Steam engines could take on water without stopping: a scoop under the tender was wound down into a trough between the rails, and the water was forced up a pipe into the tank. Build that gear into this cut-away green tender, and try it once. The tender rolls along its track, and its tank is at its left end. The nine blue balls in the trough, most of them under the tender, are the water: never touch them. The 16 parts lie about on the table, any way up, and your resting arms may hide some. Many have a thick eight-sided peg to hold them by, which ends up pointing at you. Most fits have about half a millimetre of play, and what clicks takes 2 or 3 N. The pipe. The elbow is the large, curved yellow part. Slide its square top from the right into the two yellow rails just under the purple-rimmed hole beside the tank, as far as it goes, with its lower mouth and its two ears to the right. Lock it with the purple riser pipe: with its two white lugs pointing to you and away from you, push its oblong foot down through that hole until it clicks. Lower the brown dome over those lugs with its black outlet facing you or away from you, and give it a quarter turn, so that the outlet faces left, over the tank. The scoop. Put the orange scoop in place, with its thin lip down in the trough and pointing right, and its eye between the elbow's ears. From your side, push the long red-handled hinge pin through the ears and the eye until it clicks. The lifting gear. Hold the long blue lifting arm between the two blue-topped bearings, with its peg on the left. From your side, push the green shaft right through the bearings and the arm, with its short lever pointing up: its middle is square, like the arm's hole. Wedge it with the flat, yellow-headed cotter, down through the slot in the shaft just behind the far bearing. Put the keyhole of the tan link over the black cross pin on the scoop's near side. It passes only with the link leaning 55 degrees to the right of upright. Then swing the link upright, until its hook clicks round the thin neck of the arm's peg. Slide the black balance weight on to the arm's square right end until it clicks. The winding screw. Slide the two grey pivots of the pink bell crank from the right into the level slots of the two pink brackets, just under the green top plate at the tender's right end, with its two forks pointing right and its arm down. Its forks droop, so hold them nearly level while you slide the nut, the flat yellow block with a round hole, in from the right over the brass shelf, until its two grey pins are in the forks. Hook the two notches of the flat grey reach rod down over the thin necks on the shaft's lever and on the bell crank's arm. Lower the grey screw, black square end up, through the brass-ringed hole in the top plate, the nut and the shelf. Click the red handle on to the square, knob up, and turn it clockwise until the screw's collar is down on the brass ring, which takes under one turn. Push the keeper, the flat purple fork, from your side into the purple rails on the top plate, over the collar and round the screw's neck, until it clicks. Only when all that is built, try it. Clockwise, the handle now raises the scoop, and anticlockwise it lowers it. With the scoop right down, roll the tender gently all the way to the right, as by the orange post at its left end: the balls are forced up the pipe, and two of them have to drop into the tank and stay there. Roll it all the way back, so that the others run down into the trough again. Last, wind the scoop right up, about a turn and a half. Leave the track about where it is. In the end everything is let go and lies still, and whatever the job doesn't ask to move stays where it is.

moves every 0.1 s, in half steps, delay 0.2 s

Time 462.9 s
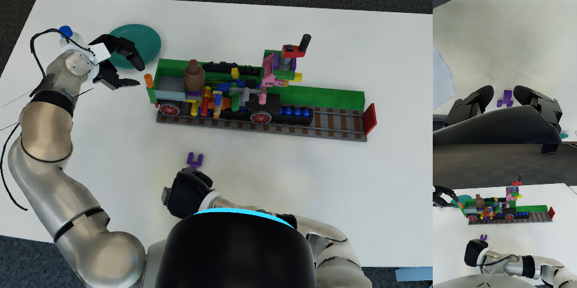C564 R490667303503587550400500505031e554647272 L462633357570571490513500599031e444598295

R500500500500500500505 L493488507
R500498502500500500505 L495488507
R500498502500500500505 L495488507
R500500502500500500505 L495490505
R500500500500500500505 L497492505
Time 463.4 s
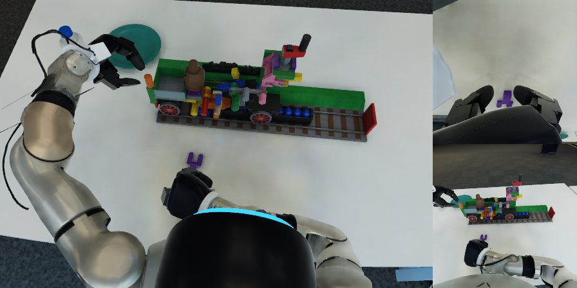C564 R490667303503587549400500505031e554647272 L462633358570571492512500599031e445598295

R500500500500500500505 L498494502
R500500500500500500505
R500500500500500500505
R500500500500500500505
R500500500500500500505
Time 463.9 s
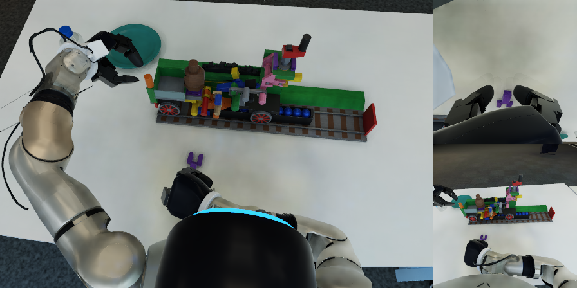C564 R490667303503587549400500505031e554646272 L461632358571571494511498599031e444598295

R501500518500502500505
R503500534500502500505
R503502548500502500505
R503502546500502500505
R501502534500502500505
R501508524500502500505
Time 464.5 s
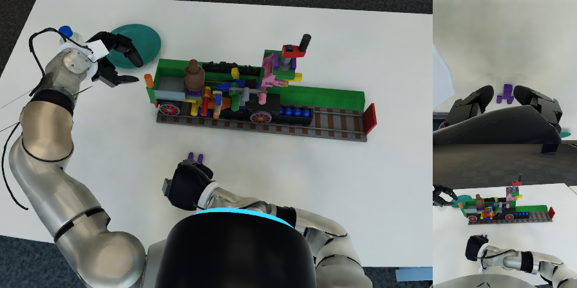C564 R491667309503587550400500506031e553645274 L461632358571571494511498599031e444598295

R501514520500502500505
R501514520500502500505
R501512518500500500505
R500506514500500500505
R500508512500500500505
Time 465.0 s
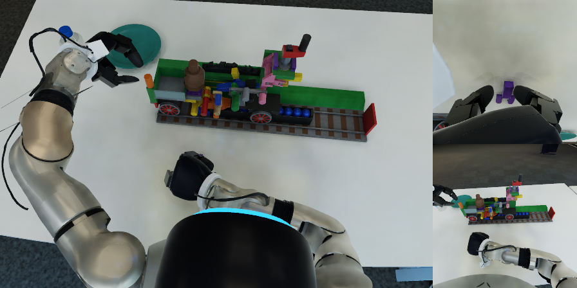C564 R491670314504587550400500508031e552644276 L461632358571571493511498599031e444598295

R499510510500500500505
R500512512500500500505
R499510510500500500505
R499506506500500500468
R503506504500502498467
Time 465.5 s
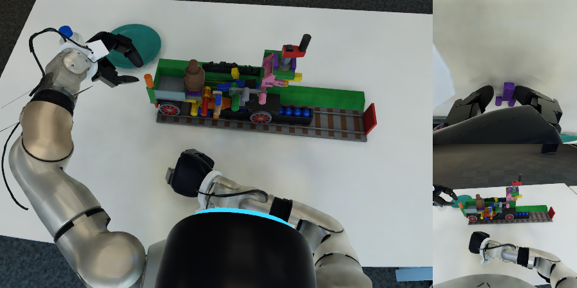C564 R491672316503587550400499507031e552644276 L461632358571571493511498599031e444598295

R506500501500500498479
R502500500500500498489
R502500500500500498489
R500498500500500500489
hold
